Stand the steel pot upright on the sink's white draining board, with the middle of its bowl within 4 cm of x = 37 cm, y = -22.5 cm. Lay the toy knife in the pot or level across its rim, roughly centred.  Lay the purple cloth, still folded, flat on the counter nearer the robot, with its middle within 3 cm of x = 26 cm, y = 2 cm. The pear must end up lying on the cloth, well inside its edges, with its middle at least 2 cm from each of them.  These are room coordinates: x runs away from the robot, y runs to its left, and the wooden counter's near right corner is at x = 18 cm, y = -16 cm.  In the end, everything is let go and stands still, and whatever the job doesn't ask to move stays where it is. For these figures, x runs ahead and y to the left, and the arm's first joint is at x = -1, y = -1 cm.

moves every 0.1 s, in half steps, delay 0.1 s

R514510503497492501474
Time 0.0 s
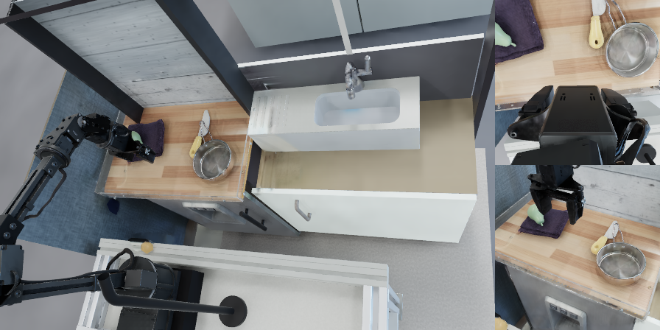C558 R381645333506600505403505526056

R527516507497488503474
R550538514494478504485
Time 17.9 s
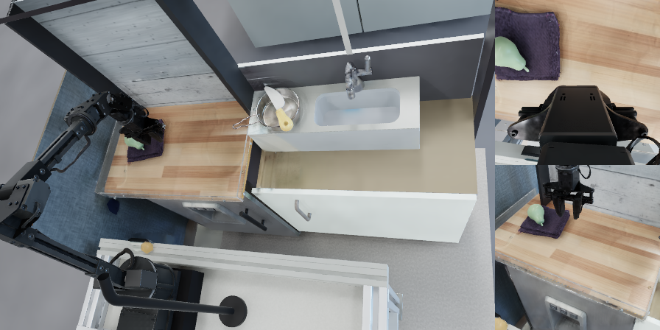C558 R376658350499600500400499497027

R471544503
R493524502
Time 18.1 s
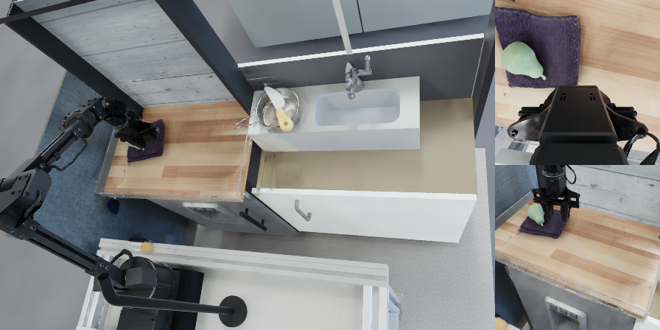C558 R370663352499600501400499494027

R501512498
hold
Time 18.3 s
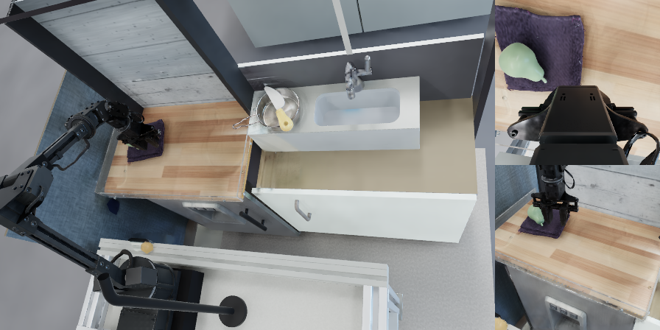C558 R370665352499600500400499493027

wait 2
R502512501
R502524501
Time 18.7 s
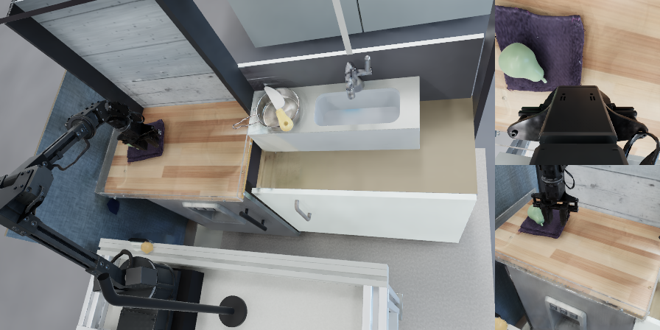C558 R370665352499600501400499494027

R503536499
R501540498
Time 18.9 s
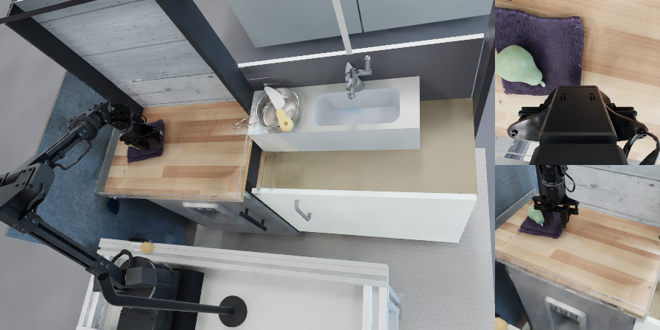C558 R370668352499600501400499494027

R501530498
R501520496
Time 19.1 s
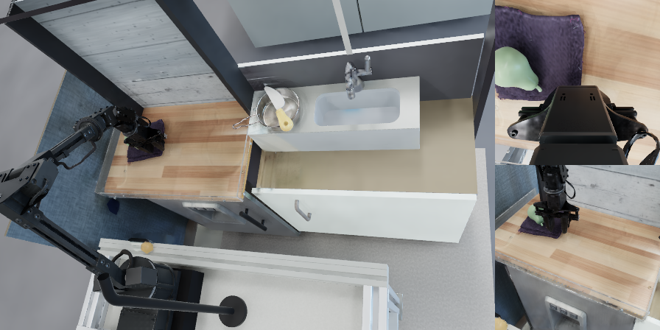C558 R370671352499600501400499494027

R501508498498502499473
R501506498498502499473
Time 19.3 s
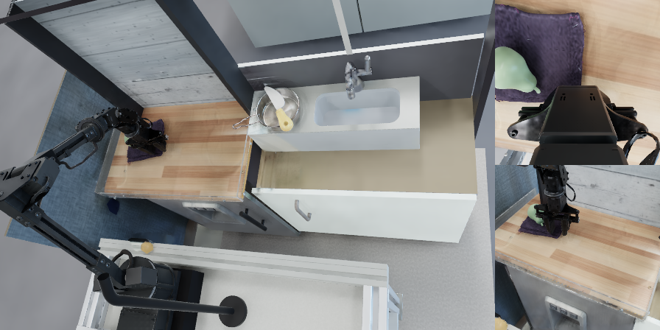C558 R370672352499600501400499494021

R501506496498502499485
R501504496498500499492
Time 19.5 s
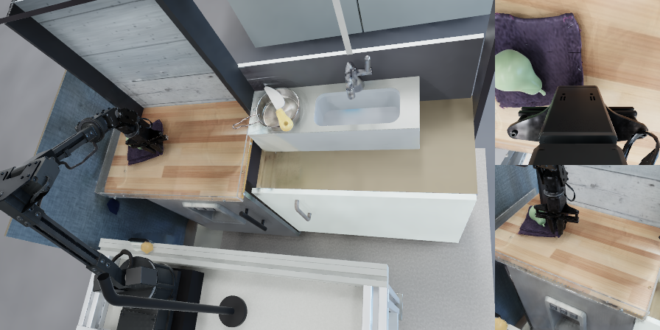C558 R370672352499600501400499495009

R501504498498500499492
R501506498498500499492
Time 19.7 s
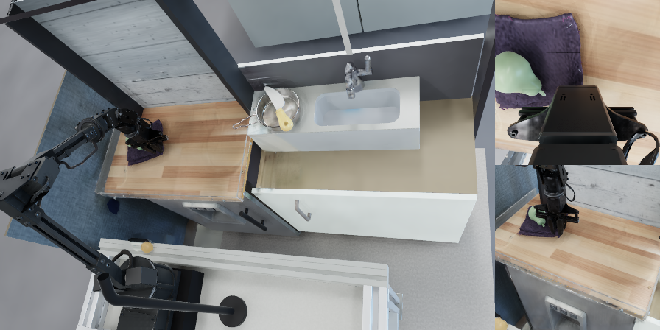C558 R370672352499600501400499495009

R501504498
R501504498
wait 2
R501492496
R503482497
R515482488
R526484481
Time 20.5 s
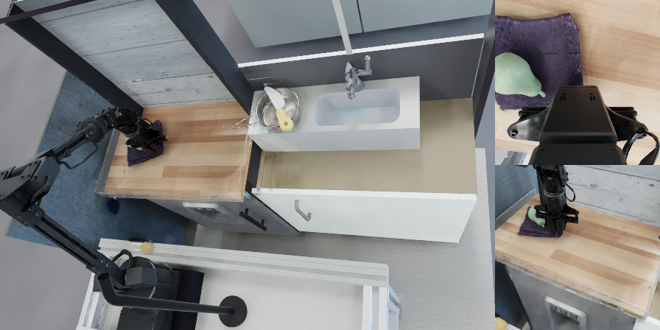C558 R370672352499600501400499495008

R541488468
R553490464
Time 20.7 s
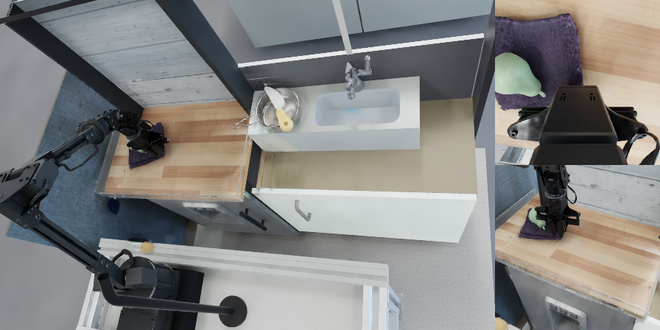C558 R372672349499600499400499495008

R560490462
R564490463
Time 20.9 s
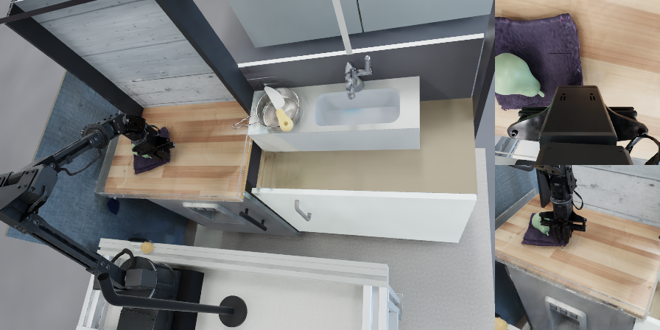C558 R377672345499600498400499495008

R565490461504504499492
R565490461
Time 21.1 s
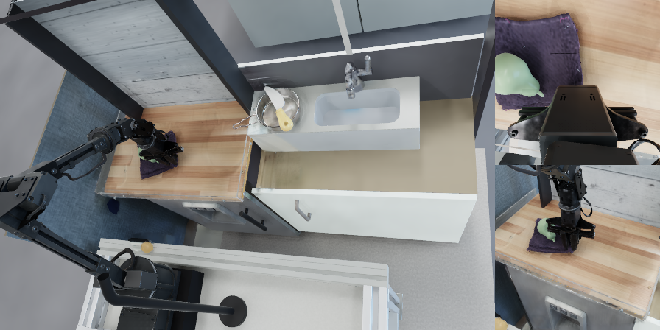C558 R383672341499600498400499495008

R559490464
R553490470
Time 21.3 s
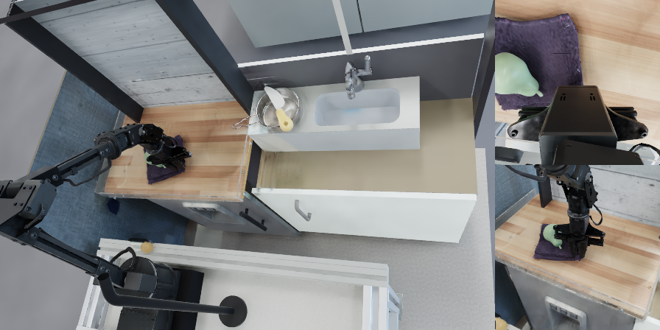C558 R388672337499600498400499495008

R541490479
R531490485
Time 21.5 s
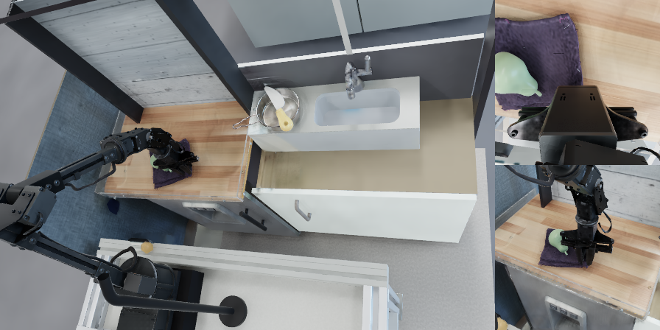C558 R393672334499600498400499495008

R517490495504502499516
R508490501504502499516
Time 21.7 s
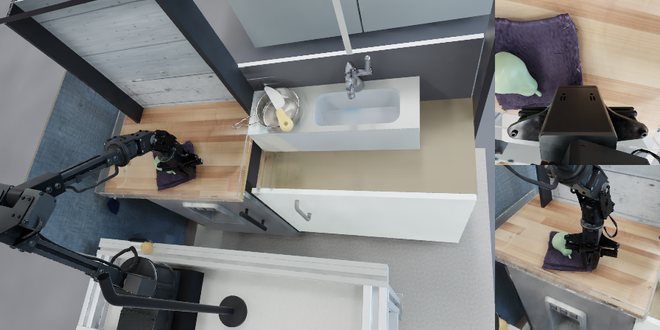C558 R395672333499600497400499496009

R505490504504500499513
R505490504
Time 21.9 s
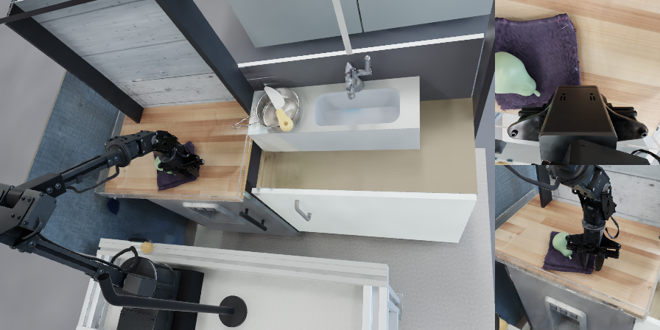C558 R395672332499600497400499496022

R503490503
R502490505
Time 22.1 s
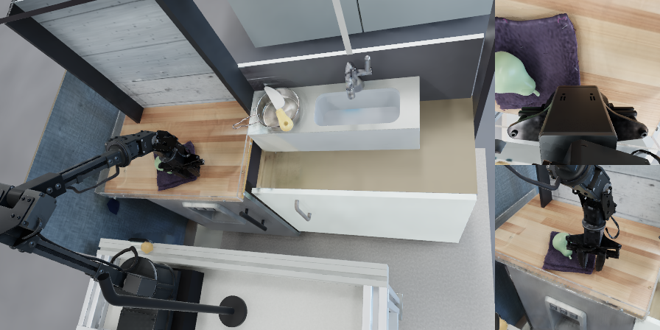C558 R395672332499600498400499496024

R502492505
R502496501
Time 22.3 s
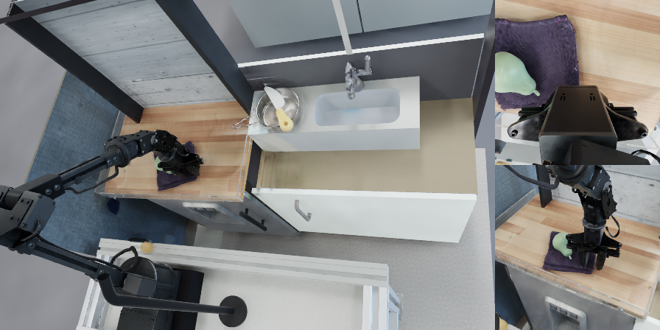C558 R395671333499600499400499496024

hold
hold
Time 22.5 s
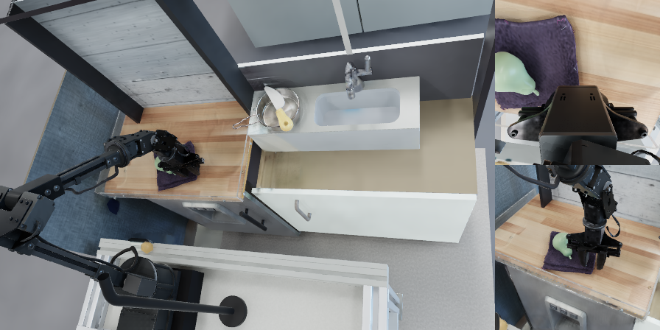C558 R396671333500600499400499496024

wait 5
R500484500
R500466500
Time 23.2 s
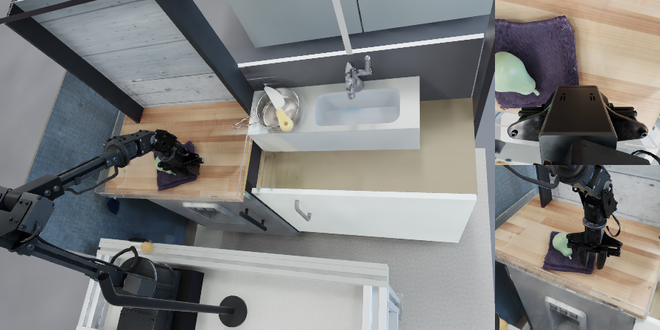C558 R396671333500600500400500496024

R499434497500500500532
R501412498500500500532
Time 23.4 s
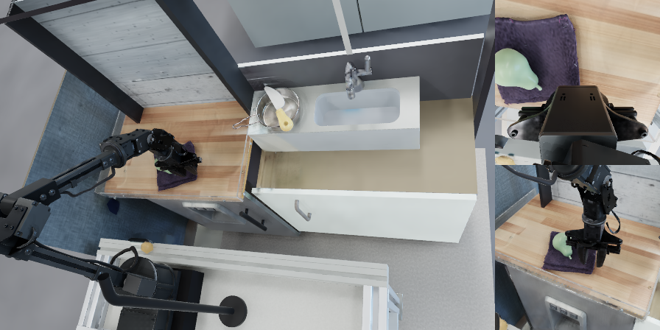C558 R395667332499600498400499496030

R500402494503500499520
R500404487
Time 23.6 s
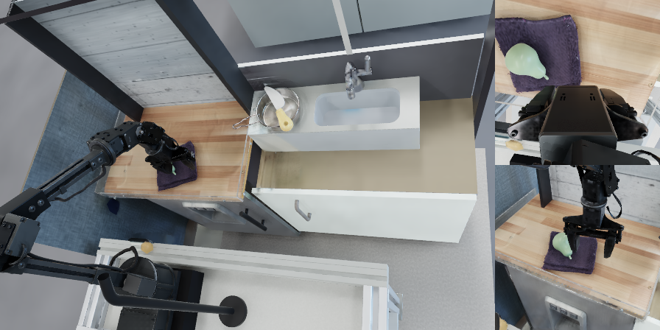C558 R395659331499600498400498496053

R500426487
R503448492
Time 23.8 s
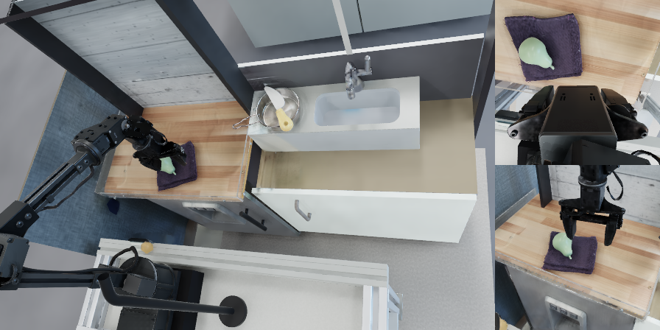C558 R395650330498600499400498496055

R502476494
R503490497
